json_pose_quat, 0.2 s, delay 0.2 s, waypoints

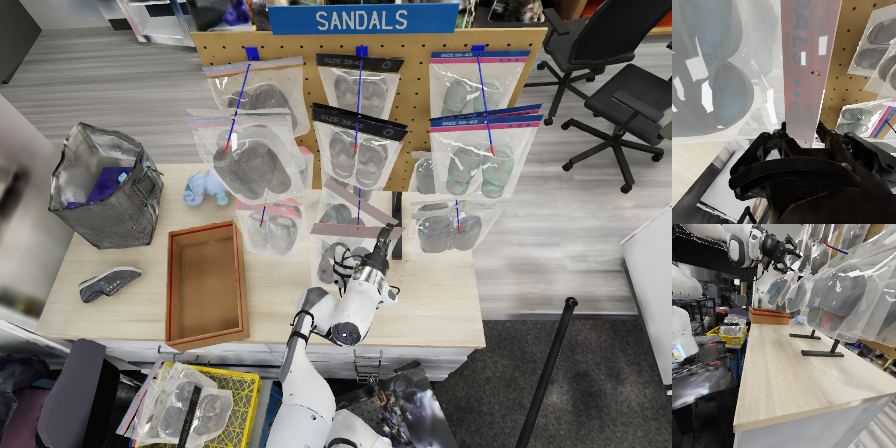R 475 -264 457, 71 -63 -30, 23 -20 95, 55. Camera 10 -1 1447, 48 -12 -87, -35 -94 -6
{"arm": {"position": [0.475, -0.264, 0.457], "rotation": [0.540, 0.735, 0.332, 0.241], "gripper": 0.055}}

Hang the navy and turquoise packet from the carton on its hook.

{"arm": {"position": [0.482, -0.266, 0.456], "rotation": [0.543, 0.733, 0.331, 0.242], "gripper": 0.015}}
